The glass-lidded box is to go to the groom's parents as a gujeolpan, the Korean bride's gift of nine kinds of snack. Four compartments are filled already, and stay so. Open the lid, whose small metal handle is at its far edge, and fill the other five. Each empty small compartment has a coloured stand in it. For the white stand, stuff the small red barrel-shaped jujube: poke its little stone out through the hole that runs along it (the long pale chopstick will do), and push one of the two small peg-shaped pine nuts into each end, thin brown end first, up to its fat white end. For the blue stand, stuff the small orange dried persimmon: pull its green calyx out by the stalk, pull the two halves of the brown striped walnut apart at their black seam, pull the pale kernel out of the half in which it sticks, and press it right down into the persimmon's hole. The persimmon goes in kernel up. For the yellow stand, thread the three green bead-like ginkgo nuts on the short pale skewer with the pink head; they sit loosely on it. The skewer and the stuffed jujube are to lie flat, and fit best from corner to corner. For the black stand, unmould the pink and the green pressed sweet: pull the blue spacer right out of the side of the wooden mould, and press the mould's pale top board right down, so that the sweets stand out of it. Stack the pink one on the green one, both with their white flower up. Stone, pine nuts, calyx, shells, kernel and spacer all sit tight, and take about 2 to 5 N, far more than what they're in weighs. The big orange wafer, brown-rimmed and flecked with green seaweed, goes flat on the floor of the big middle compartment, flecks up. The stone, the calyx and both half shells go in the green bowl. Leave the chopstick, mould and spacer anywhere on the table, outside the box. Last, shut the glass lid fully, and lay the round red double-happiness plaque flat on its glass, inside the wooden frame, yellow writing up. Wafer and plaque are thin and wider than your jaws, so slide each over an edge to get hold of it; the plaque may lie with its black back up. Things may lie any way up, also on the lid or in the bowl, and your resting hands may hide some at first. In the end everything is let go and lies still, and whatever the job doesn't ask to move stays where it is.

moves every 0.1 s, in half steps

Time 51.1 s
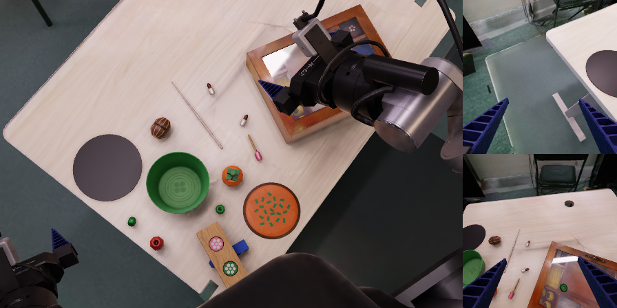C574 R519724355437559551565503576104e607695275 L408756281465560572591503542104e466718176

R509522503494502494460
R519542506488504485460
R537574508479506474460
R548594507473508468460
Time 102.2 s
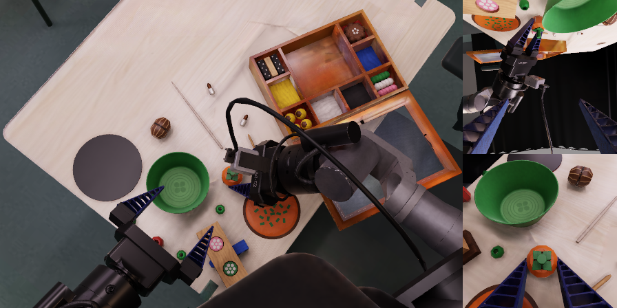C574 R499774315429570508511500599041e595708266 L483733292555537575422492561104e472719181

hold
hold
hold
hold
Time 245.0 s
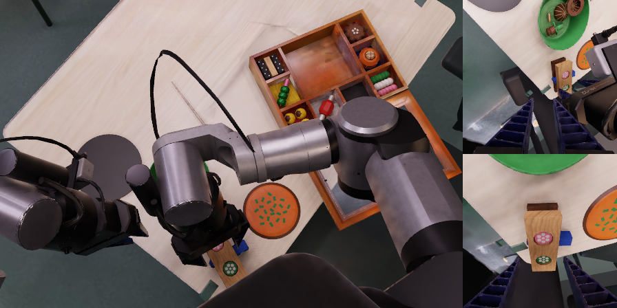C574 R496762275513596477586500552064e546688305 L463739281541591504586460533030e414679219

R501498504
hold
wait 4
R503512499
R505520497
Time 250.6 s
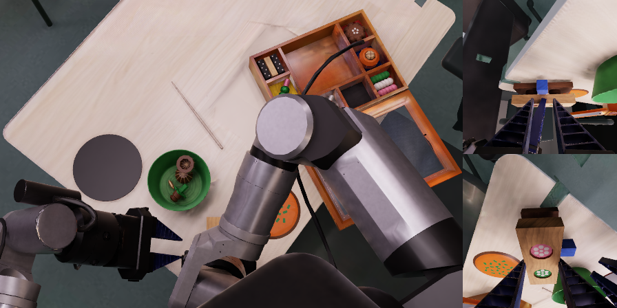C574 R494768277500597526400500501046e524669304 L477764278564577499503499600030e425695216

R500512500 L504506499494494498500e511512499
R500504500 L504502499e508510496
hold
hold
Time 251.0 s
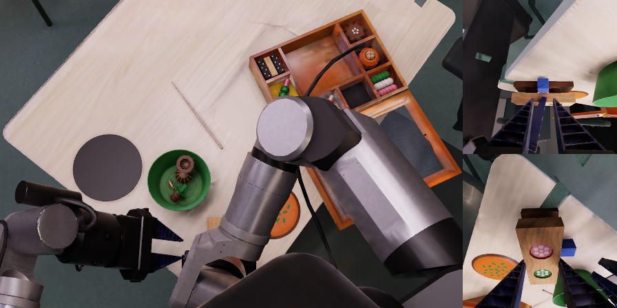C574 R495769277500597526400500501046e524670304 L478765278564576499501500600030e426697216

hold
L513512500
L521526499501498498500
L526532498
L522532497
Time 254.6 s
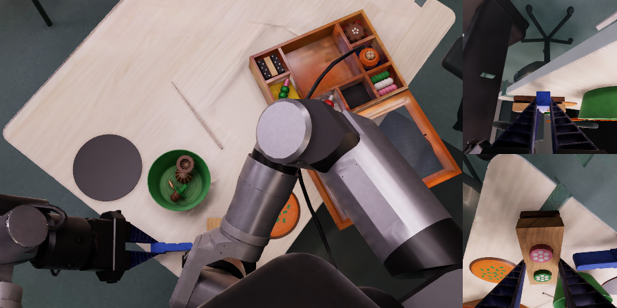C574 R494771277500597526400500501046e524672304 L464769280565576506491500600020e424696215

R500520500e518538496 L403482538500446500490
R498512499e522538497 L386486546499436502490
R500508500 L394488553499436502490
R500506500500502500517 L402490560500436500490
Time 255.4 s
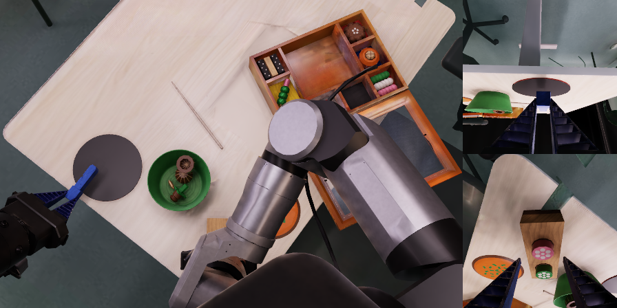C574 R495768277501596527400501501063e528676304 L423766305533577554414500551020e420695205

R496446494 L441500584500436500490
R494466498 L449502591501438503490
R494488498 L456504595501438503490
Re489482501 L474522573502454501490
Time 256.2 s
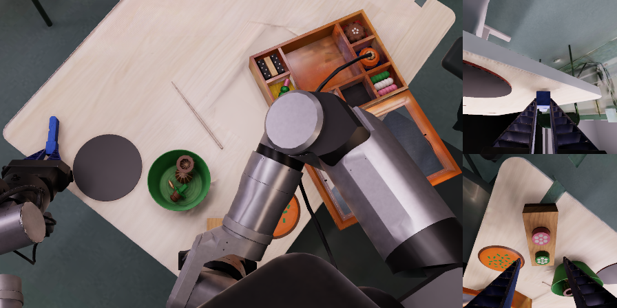C574 R495763277501596527400500501063e526671305 L411773327499577563400499499020e430697220

L502508501500500500510
L504502501500502500508
hold
hold
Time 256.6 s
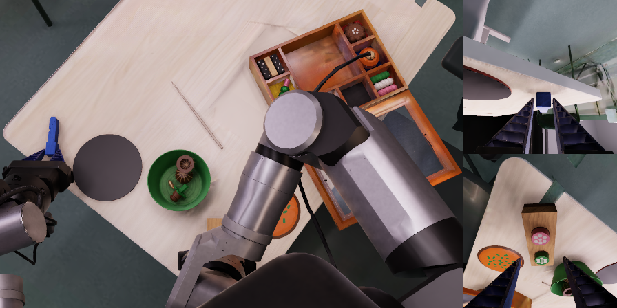C574 R494763277500596527400500500063e526671305 L411774327499577563400499499029e430697221

hold
hold
hold
hold
hold
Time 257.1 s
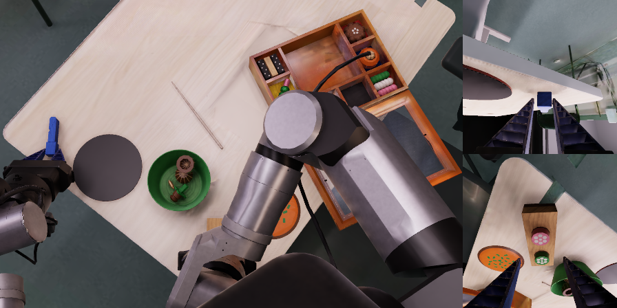C574 R494763277500596527400500500063e526671305 L411774327499577563400499499029e430697221

R506492508491518501475 L501484496
R509482518483534501475 L501468492
R504482527475548504484 L498462487
R497488528470558509500 L501462485
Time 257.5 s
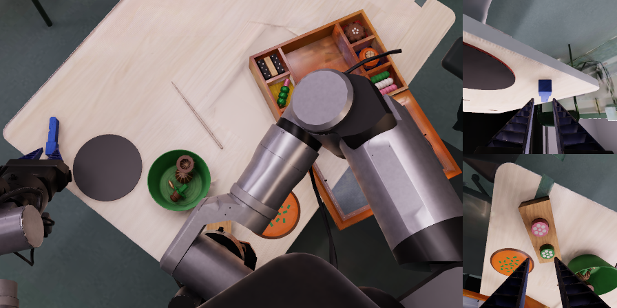C574 R496760280504599512404501526038e534669310 L411768326499577563400499499029e427697217

R492496529474552508500 L501478492
R487504527480544510500 L499494496
R493504515489524507500 L497502495
R499502508497508501500 L497502495
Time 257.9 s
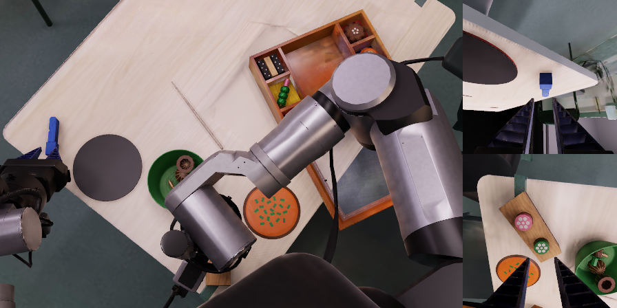C574 R494760284500600500413500549038e544669314 L412766326499577564400499499029e426697215

L497502497
L497502497
L497502497
L497502497
hold
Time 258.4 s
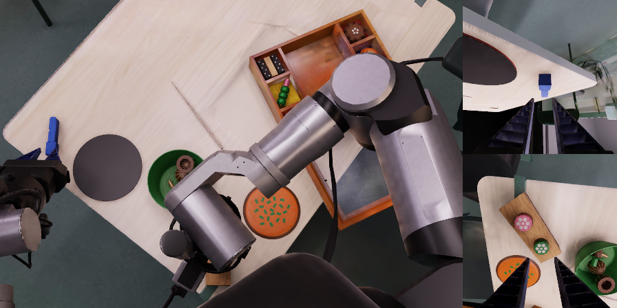C574 R494760284500600500413501549038e544669314 L411766325499577563400499499029e426697215

hold
hold
R500512500
R501522498
R501524498
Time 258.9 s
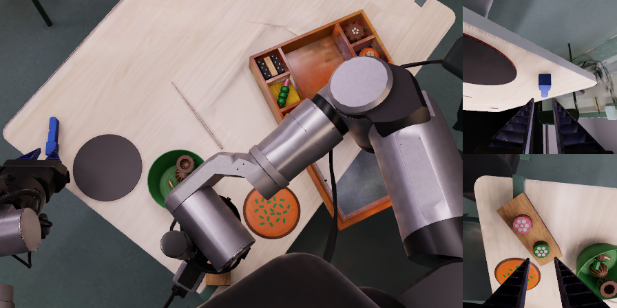C574 R494762284500600500413501549038e544670314 L411766325499577563400499499029e426697215

R501518498498498499500
R500514500
R502514501
R500514500
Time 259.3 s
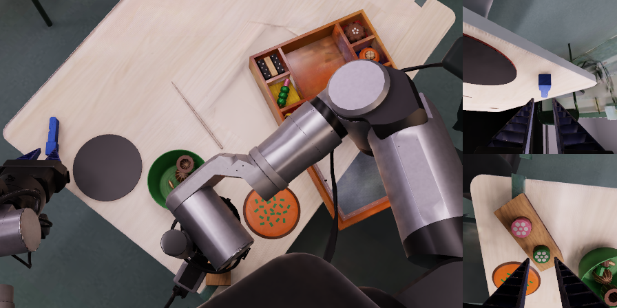C574 R494766284501600499413501548038e544672313 L411766325499577563400499499029e426697215

R500514500
R500512500
R502508501
R500504500500500500463
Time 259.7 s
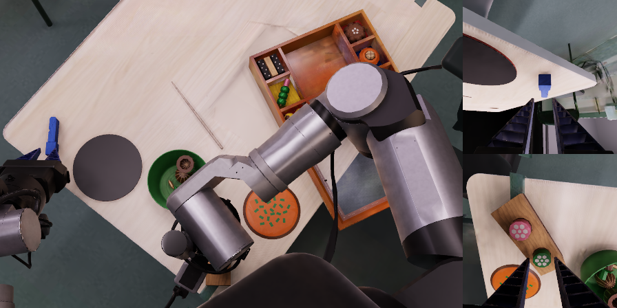C574 R494767284501600499413501549038e544673313 L411766325499577563400499499029e426697215

R500502500500500500463
R500502500500500500476
R500502500500500500476
R500502500500500500476
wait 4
R501474503
R501448503500502500490
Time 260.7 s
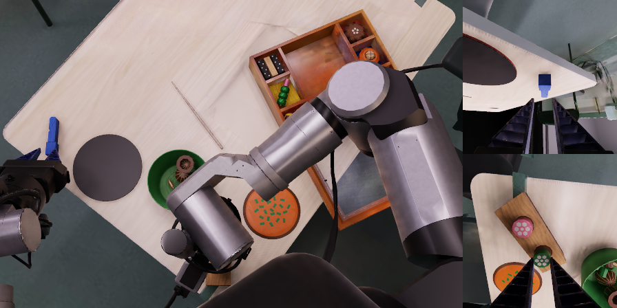C574 R495764284501600498413502549025e546671314 L411766325499577563400499499029e426697215

R508432539498524506490
R521432570497542509490
R542442602497558509490
R553454608495564509490
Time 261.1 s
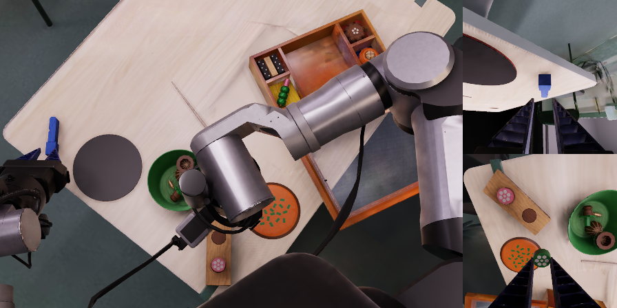C574 R499753296496600497429500570025e558663318 L411766325499577563400499499029e426697215

R569472616496566505490e611476501
R576482616497566503490e600482491
R588494609498564499490
R593498609499562497490
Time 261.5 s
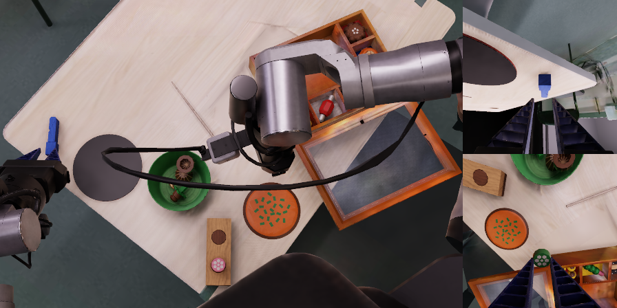C574 R517749322492600497473501596025e580657317 L411766325499577563400499499029e426697215

R600510600497560495490
R604514600499560496490
R612522589500558494490
R615526586500556494490e539508483
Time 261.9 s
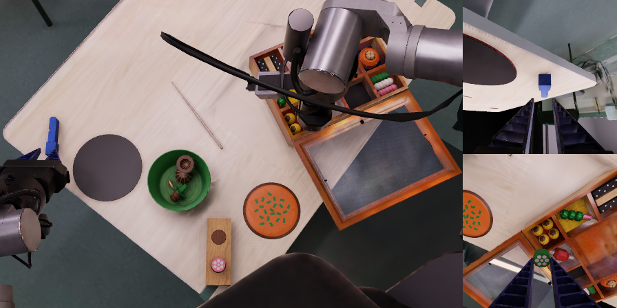C574 R538752341495600499515502599025e589655313 L411766325499577563400499499029e426697215

R616532576500552494490e530516485
R616534570501552492490
R594530554500540494490
R571524540501530496490
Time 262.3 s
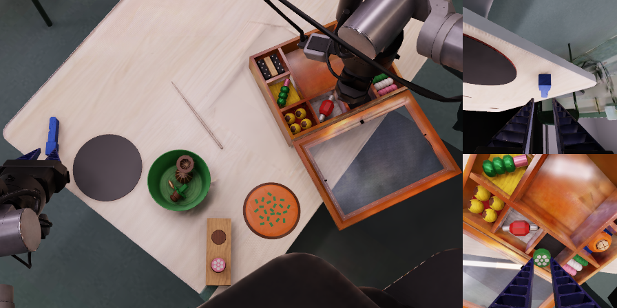C574 R559759354499600500545500590025e593657311 L411766325499577563400499499029e426697215

R534512520501516498490
R511504506
hold
hold
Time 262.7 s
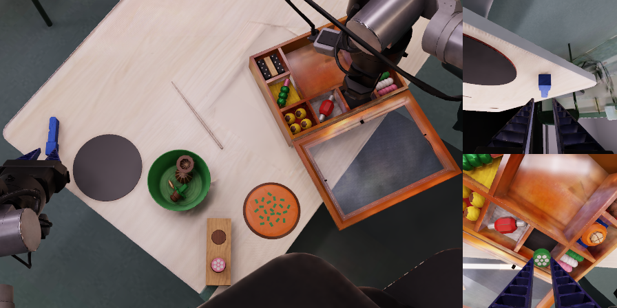C574 R562760355500600500549500587025e593658311 L411766325499577563400499499029e426697215

hold
R497512501
R496524501499502497490
R500524500
R502518501
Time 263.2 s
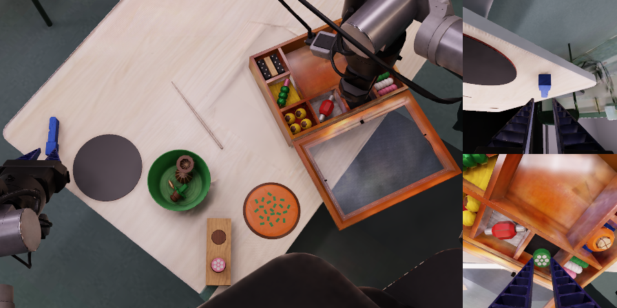C574 R561764355501600499550500587025e591661312 L411766325499577563400499499029e426697215

R501514503
R503516499
R502514501
R504510501
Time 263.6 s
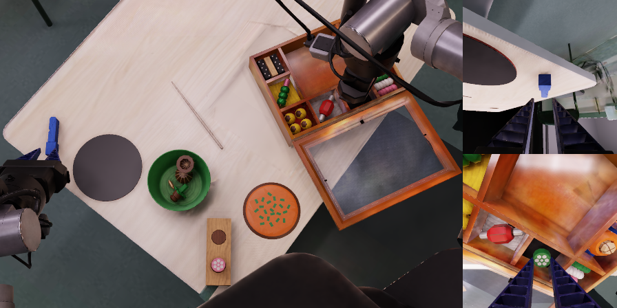C574 R561766356501600499550500587025e590663312 L411766325499577563400499499029e426697215

R502510501
R503512499
R503514499
R502508501498498499514
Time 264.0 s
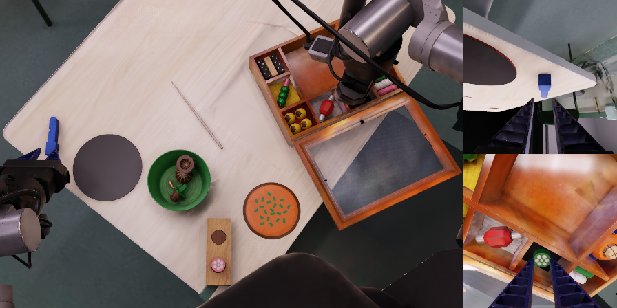C574 R561768356501600499549500587025e590664312 L411766325499577563400499499029e426697215

R502502501500500500505
hold
hold
hold
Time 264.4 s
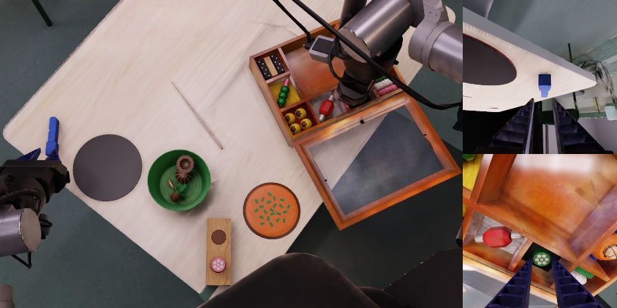C574 R561768356501600499550500587030e590663312 L411766325499577563400499499029e426697215

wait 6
R500478500
R500454500
R485448489497490501500
R468454475497482501500
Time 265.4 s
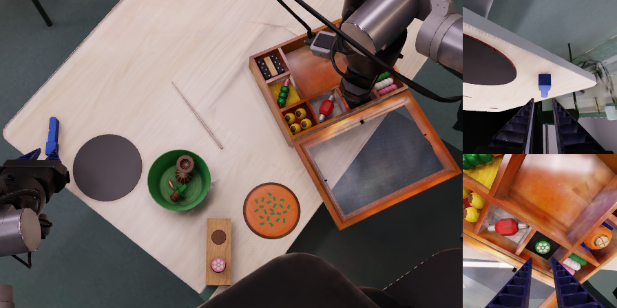C574 R560761354501600498546501589030e592659312 L411766325499577563400499499029e426697215

R436472445494464504508
R412484422491448508508
R401494404489440509505
R402496402491440508500
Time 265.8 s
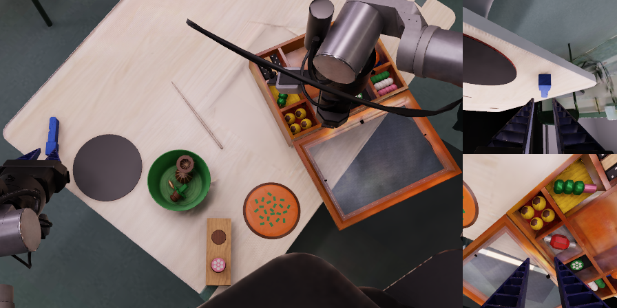C574 R543758339498600493512507599037e590658313 L411766325499577563400499499029e426697215

R403496398491440508500
R404496397492438510500e470532507
R411498395494438513500e469538505
R412500391492440512500
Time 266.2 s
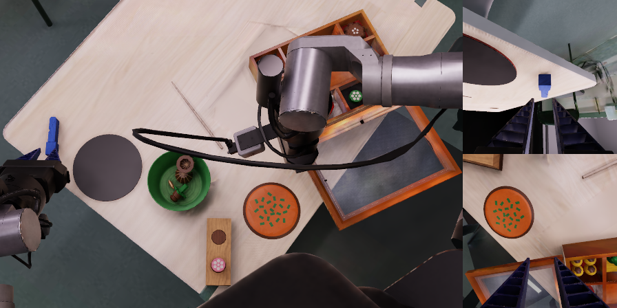C574 R525757318495599486468511594037e584664314 L411766325499577563400499499029e426697215

R416502390494438513500
R416502390496438513500
R422504386496438513500
R424506384495436515500
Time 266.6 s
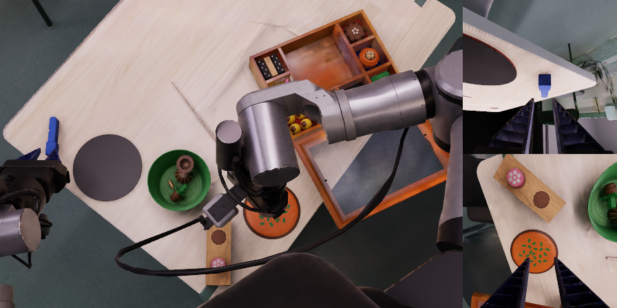C574 R508758295493598481430509570037e573671315 L411766325499577563400499499029e426697215

R433510385495436515500e439550488
R436510386497440516500e436552483
R450510408498454514500
R466510432497464509500
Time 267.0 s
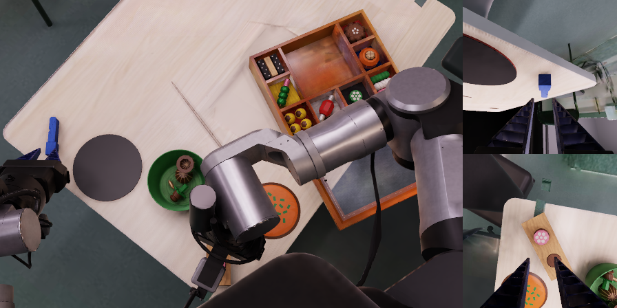C574 R496760275491597475408501539037e562679313 L411766325499577563400499499029e426697215

R483506467499480504500
R495502490
hold
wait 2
R500512500
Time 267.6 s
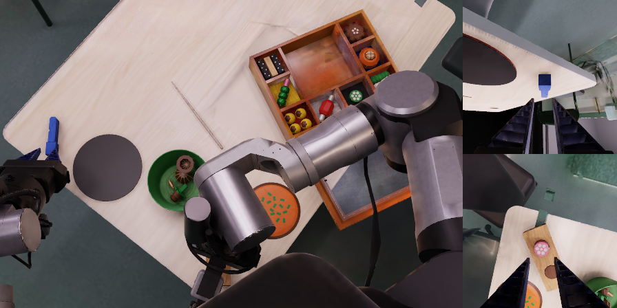C574 R495761272491596475406500533037e559681312 L411766325499577563400499499029e426697215

R499522497
R500522494
R501516496
R501514498
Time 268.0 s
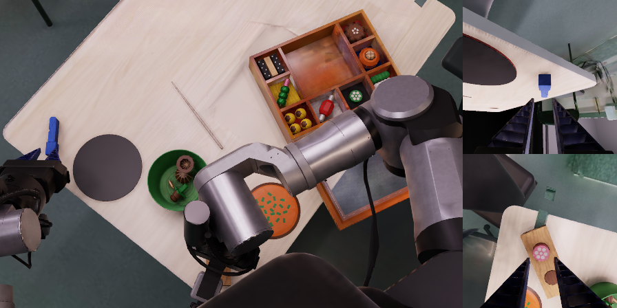C574 R494764272492596475406500533037e559682311 L411766325499577563400499499029e426697215

R499514496
R500514494
R499512496
R501512496
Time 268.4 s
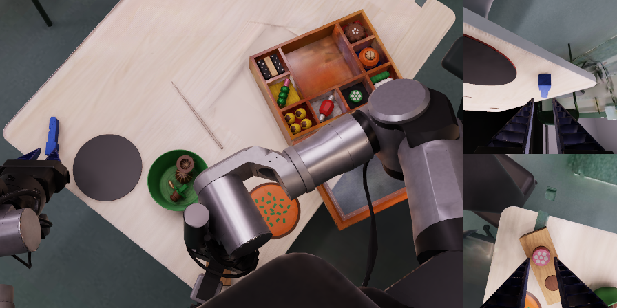C574 R494767271492596475406500533037e558683310 L411766325499577563400499499029e426697215

R501508498
R501504498501500498464
R498502499501500498464
R500500500500500500476
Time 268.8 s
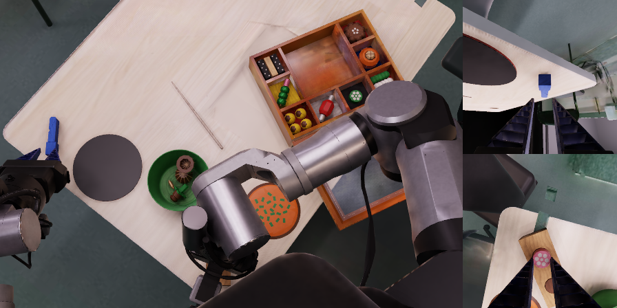C574 R494767270492597475406501533026e558684310 L411766325499577563400499499029e426697215

R502500501500500500476
R502500501500500500476
hold
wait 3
R500476500
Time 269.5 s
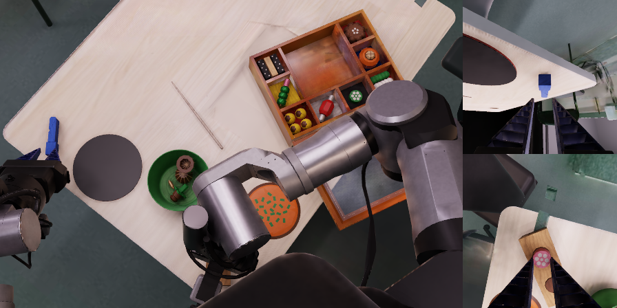C574 R495767270492597475406501533026e559683310 L411766325499577563400499499029e426697215

R501452503
R518440533501516503490
R542442558501532503490
R564452580500546500490
